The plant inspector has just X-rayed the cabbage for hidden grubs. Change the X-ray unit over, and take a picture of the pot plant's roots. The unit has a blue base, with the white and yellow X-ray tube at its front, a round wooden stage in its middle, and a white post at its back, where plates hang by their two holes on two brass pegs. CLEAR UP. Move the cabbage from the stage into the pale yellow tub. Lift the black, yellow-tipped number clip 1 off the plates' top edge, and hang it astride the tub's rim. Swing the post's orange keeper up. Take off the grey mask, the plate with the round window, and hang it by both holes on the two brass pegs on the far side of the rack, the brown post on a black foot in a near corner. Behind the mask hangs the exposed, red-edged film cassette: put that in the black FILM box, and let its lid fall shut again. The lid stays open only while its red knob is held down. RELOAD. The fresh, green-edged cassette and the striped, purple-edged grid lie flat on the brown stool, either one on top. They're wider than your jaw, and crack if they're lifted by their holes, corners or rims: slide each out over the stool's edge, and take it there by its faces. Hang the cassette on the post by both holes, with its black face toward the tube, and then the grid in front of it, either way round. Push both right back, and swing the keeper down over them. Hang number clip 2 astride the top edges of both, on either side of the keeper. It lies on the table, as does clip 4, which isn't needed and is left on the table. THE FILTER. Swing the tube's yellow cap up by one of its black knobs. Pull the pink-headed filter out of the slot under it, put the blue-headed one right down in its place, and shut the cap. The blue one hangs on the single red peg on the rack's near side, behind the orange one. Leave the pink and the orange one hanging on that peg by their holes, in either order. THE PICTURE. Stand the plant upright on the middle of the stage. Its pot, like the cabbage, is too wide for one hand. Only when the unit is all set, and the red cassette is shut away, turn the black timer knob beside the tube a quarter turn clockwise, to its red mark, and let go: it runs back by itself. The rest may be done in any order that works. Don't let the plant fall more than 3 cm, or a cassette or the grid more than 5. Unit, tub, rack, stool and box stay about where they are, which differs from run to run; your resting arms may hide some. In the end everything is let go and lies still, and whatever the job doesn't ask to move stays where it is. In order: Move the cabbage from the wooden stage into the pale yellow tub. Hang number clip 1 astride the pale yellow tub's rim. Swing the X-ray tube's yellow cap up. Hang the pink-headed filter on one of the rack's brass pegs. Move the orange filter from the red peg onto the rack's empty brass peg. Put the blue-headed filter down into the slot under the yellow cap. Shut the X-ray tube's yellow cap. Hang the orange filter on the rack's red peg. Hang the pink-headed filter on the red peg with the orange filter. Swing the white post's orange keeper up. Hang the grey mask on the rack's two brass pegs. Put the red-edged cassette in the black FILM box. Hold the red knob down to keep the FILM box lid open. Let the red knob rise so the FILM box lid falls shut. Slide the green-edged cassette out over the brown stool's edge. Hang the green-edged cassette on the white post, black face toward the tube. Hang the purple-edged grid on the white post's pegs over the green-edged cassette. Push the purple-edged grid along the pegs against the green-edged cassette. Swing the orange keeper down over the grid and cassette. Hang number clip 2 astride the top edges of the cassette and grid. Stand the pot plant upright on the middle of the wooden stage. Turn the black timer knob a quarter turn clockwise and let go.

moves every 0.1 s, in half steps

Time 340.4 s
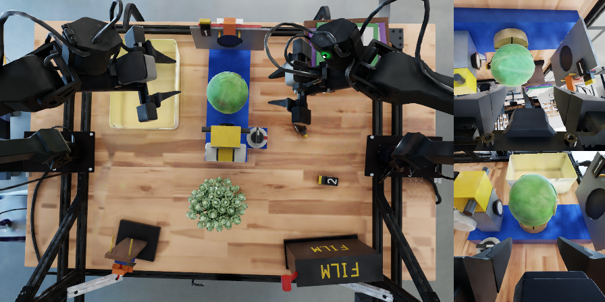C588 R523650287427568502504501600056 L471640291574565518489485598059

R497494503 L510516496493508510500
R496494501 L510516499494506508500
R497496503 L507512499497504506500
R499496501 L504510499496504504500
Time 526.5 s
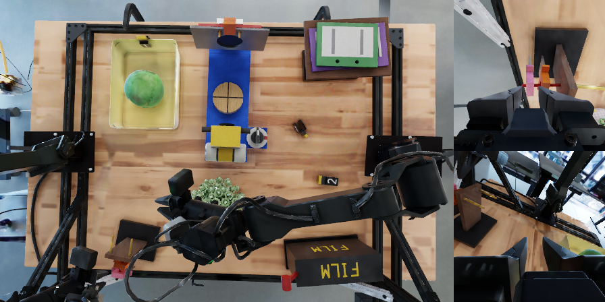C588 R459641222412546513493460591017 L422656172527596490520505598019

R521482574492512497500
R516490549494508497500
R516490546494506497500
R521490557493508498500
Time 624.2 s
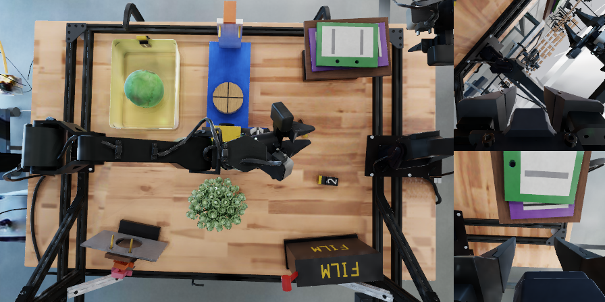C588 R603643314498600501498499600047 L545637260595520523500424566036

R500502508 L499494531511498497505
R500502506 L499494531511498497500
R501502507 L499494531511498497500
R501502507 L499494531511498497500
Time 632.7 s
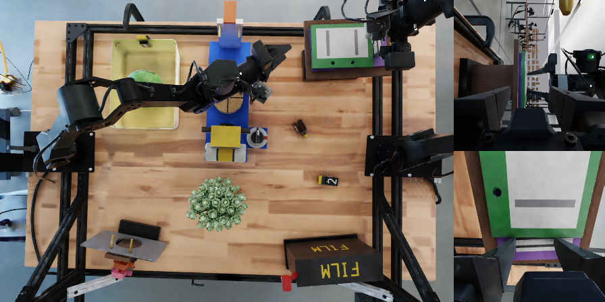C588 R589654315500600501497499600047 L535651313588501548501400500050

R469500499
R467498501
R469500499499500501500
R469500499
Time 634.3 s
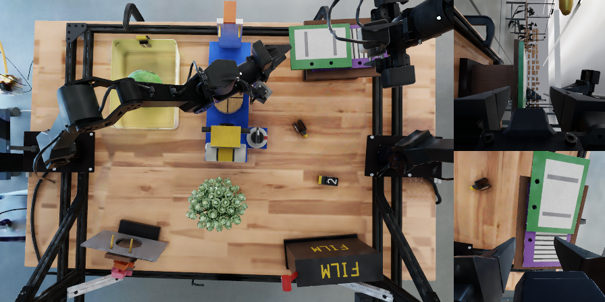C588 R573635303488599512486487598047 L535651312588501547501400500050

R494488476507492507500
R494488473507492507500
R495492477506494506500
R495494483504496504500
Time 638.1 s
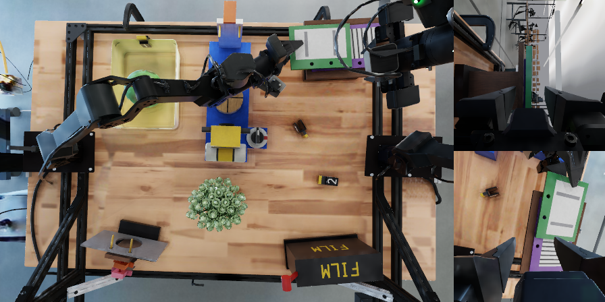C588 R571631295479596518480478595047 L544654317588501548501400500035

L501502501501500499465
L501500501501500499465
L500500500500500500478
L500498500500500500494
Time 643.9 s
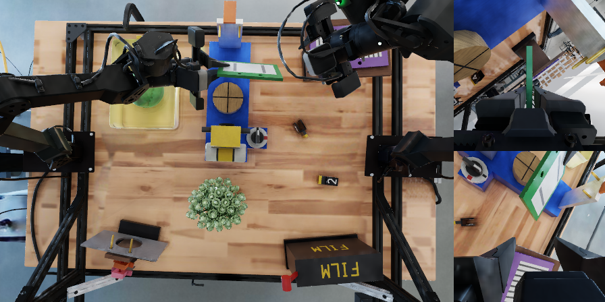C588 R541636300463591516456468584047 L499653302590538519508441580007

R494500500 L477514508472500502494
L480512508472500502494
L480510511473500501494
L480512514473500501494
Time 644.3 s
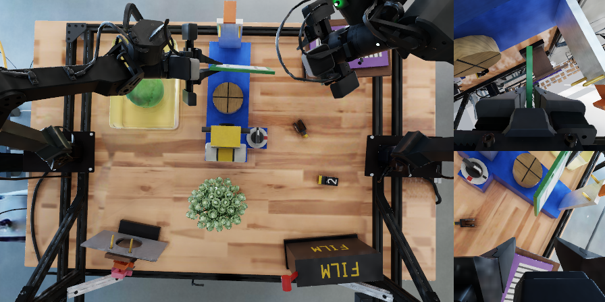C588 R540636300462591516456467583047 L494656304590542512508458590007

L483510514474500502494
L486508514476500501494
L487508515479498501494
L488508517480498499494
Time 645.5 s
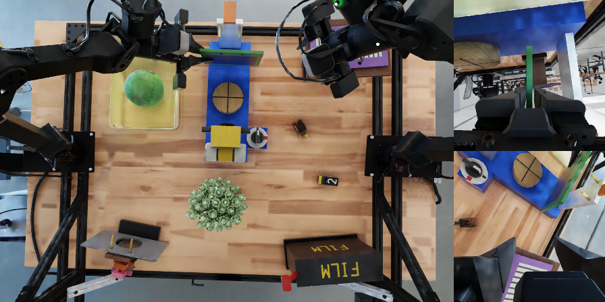C588 R540636300462591516456467583047 L489660310589545500506488599007

L497502508494498500494
L497502506494498500494
L498500507494500500494
L498500507494500500494
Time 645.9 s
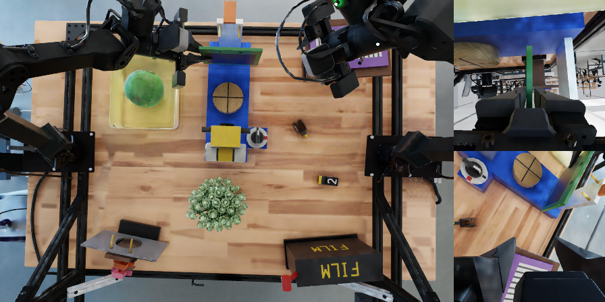C588 R540636300462591516456467583047 L488660312589545499505492600007

L498500507
L497500508496500498494
L498502507494500500494
L497502506494500500494
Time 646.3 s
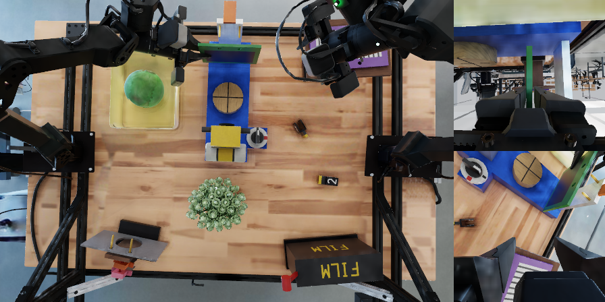C588 R540636300462591516456467583047 L487661313589545498504496600007

L496502507494500500494
L498500507
L498500507496498498494
L498500504
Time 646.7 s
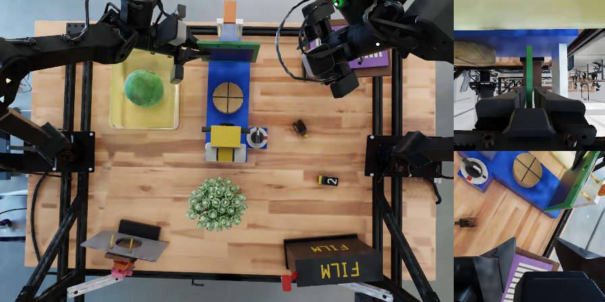C588 R540636300462591516456467583047 L487661314589545497504499600007

hold
hold
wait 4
L501500507500502500494
L501500516503502500494
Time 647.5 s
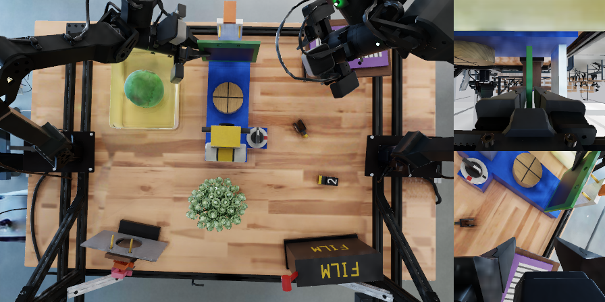C588 R540636300462591516456467583047 L487661315590544497504500600007

L501498513
L501498513
L501498513
L501498516
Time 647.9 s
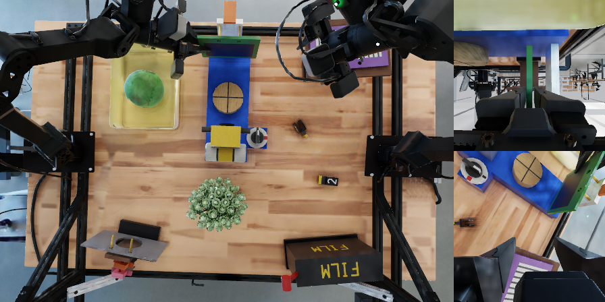C588 R540636300462591516456467583047 L487661318590544497504499600007

L500500514
L501498513
L501498513
L500498511
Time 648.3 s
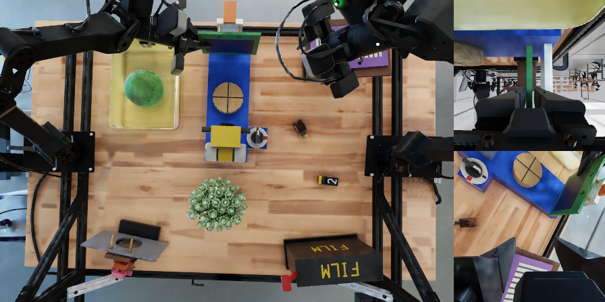C588 R540636300462591516456467583047 L487661320590544497504499600007

L500500508
L501498510
L501498510
L500498506
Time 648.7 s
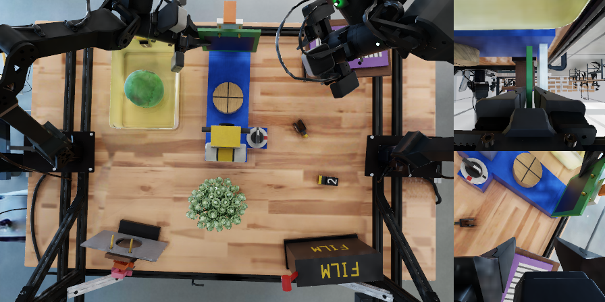C588 R540636300462591516456467583048 L487661322590544497504499600007

L501500504
L501500507
L501498510
L500498508
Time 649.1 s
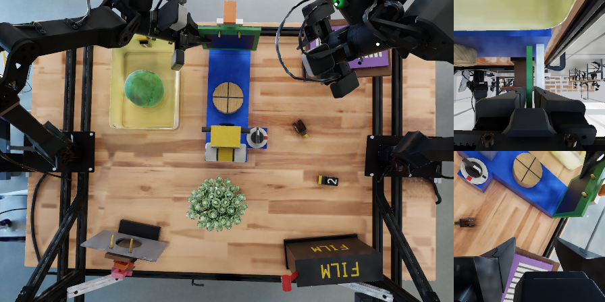C588 R540636300462591516456467583048 L487661323590544497504499600007

L500498508
L500498508
L500498508
L500498508
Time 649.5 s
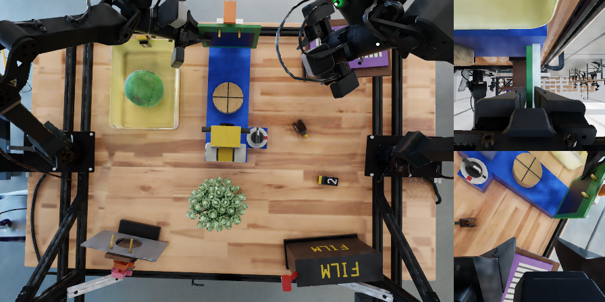C588 R540636300462591516456467583048 L487661325590544497504499600007

L501500504
hold
hold
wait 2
R510504507499504499500 L500498500500500500516
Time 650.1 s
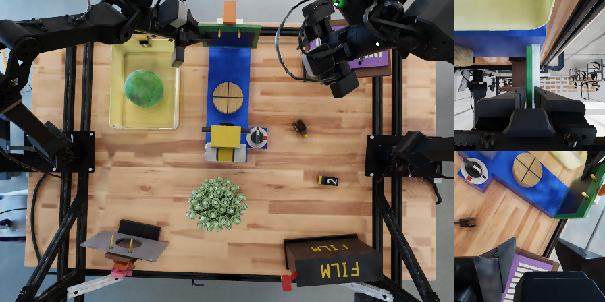C588 R540636301463591516456468584048 L488661325590544497504499600008

R519504515499506496500 L500498500500500500516
R524506519499506496500 L500498500500500500513
R521506516499506496500
R521506516499506496500 L491498503
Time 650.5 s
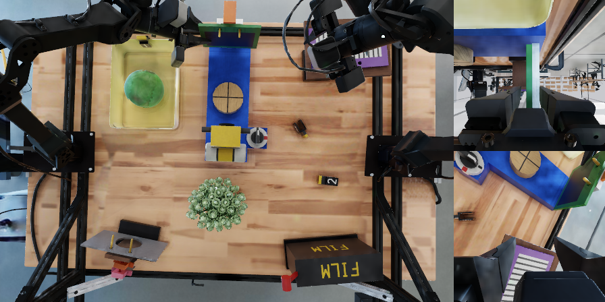C588 R545637304466593516458469586048 L487661325590544497504499600021

R522504515499506496500 L484494501
R524504516499506496500 L480492499
R526506516497506494500 L480492499
R526506516497506494500 L479492501
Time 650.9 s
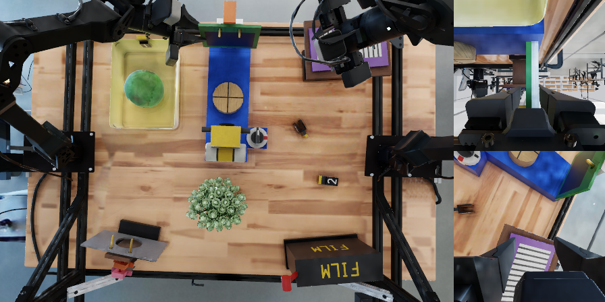C588 R550638307470594516461472588048 L484659325590544497504499600021

R526504516499506496500 L480494499
R525504515499506496500 L479494501
R525506515499506496500 L482490498
R527504513499506496500 L485486495
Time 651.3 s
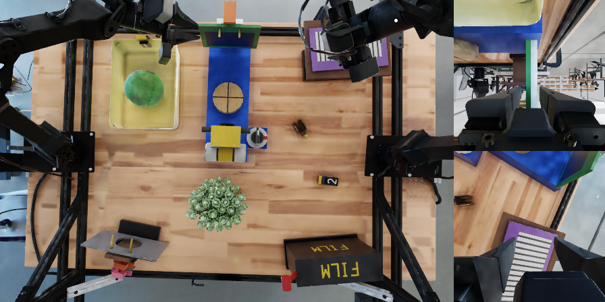C588 R555639310473595517464474590048 L480657325590544497504499600021

R528504512497508494500 L487486495501500501500
R528504512497508494500 L487486495
R527504513499506496500 L485484495
R527506513499506496500 L485484495503500500500
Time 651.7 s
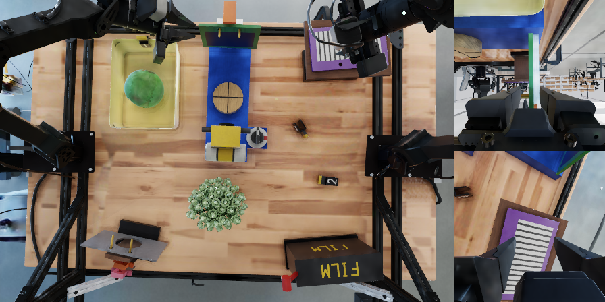C588 R560640312477596517467476591048 L478653324590544497504498600021

R528506512497506494500 L486486497
R518504508497504497500 L492492497
R517502506497504497500 L497488494504498502506
R524504508497506497500 L499482493508498503506
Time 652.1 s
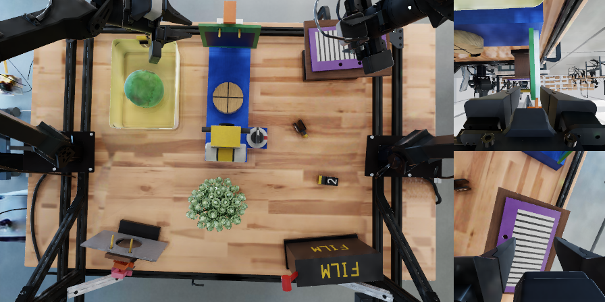C588 R564641314480597516470479593048 L477650323589545499504495600025

R528504509497506497500 L499478490510500502500
R530504508499506496500 L499480490510500502500
R530504508497506494500 L500480492510498502500
R530504508496508496500 L500480492510498502500
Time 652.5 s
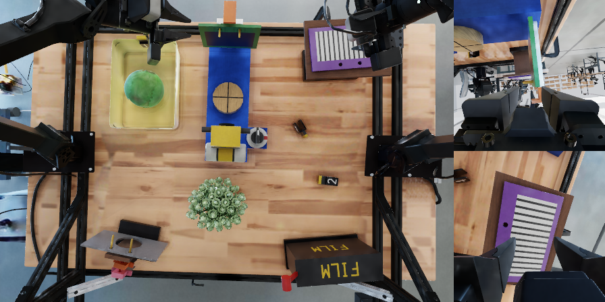C588 R570641315484598515474481595048 L477646322589546502504488599027

R528502509497508497500 L500480492510500502500
R520502506 L499486496507500502500
R520502503497504497500 L501492499507500502500
R525502503496504496500 L506492497508500500500
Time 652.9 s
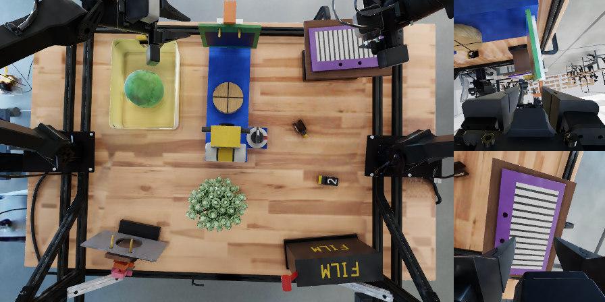C588 R575642317486598513477484596048 L477643321588546505504482598027

R530504505496506496500 L509492497510500502500
R530504505496506496500 L509492497511500503500
R530504505496506496500 L507492499511500503500
R530504505496506496500 L507490499511500500500
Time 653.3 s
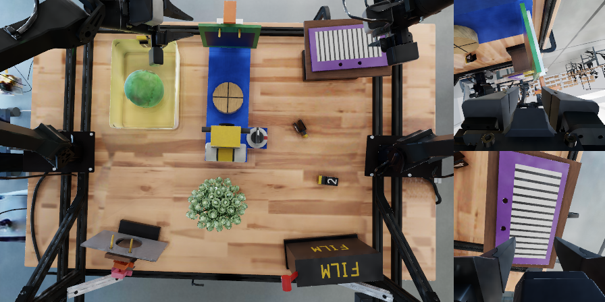C588 R580643318490599511480487597048 L479641320588547508505475597027

R530504505497508497500 L506490497511500500500
R518502502 L503494497507500502500
R520502501497504497500 L504496499507500502506
R524500499497504497500 L508496500510500502506
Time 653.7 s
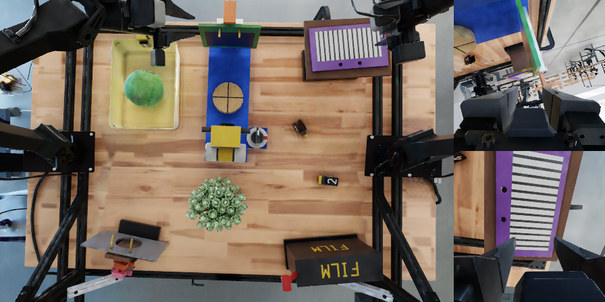C588 R585643318492599510484489598048 L480640320588547510505469595030

R531502501496506496500 L510494502513500502500
R531504501496508496500 L511492500513500499500
R531504501496508496500 L510494502511500500500
R528502501496506498500 L510494499511500500500
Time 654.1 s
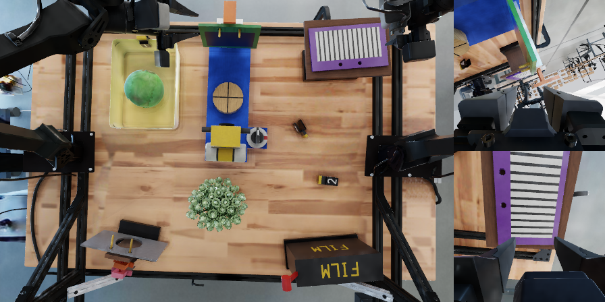C588 R591643318495600508488492599048 L482639320588546514506461592032

R527502499496506498500 L510494499511500500500
R528502498494506497500 L513494499514500500500
R530502497494506497500 L518494499516500502500
R530502497494506497500 L520492501518500502500
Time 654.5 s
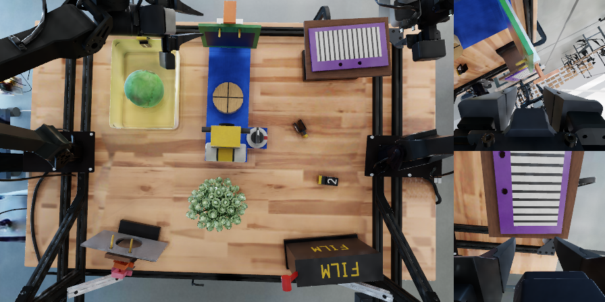C588 R597644318497600504492496600048 L485637320587545518507452588032

R530502497496508496500 L520490501518500502500
R523502498497506497500 L514496500514500500500
R518502499 L518494502517500500500
R516502496497502500500 L523494501520500501500
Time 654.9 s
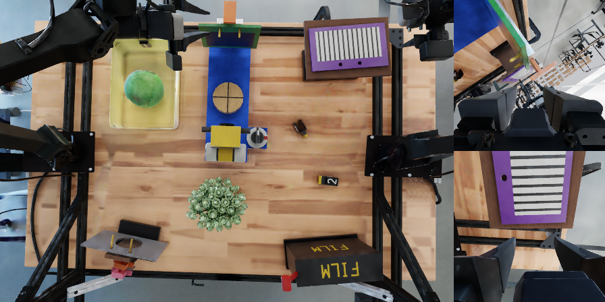C588 R601644317498600502495498600048 L489636320587543523507442581032

R516502496496504498500 L527492499523500501500
R514500498 L523494501520500501500
R506500500 L524494499517500500506
L525492501518500499506
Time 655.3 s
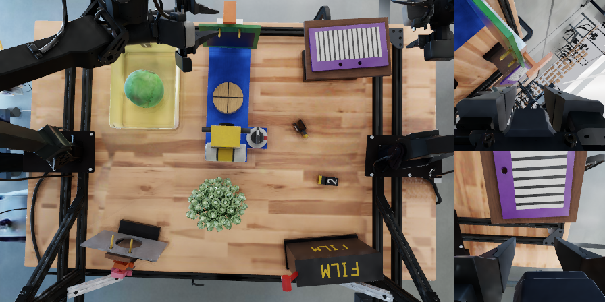C588 R603644317499600501497499600048 L494634320587540528508432572035

L528492498521500499500
L527496499520500501500
L528494498518498499500
L528496498518498499500
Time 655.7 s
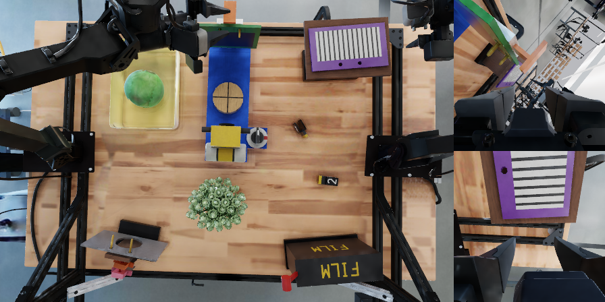C588 R603644317499600501497499600048 L500633320588535533508422562037

L528496495521498499500
L527496496520500501500
L518498499514500500500
L520498498513498499505
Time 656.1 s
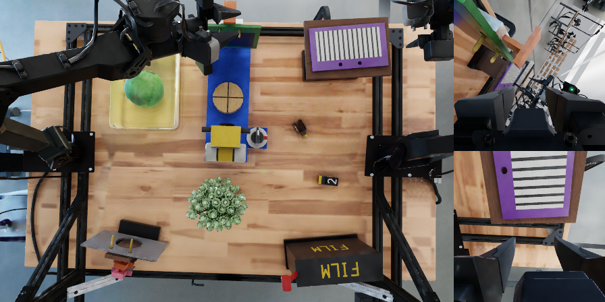C588 R603644317499600501497499600048 L505632319588531537508415552038

L524500496514498498505
L528500492517498498500
L528500492518498499500
L523500495514498500500
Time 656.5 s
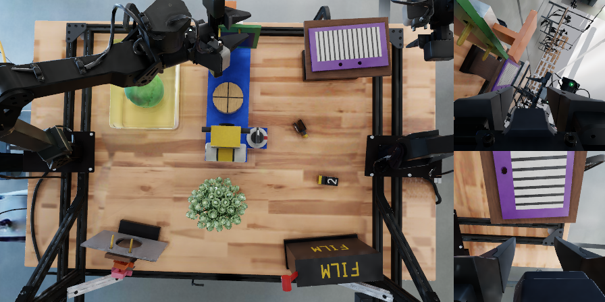C588 R603644317499600501497499600048 L511632318588525541506410542042

L521502496513498499500
L526504495514498498500
L529504489516498499500
L527504491516498499500
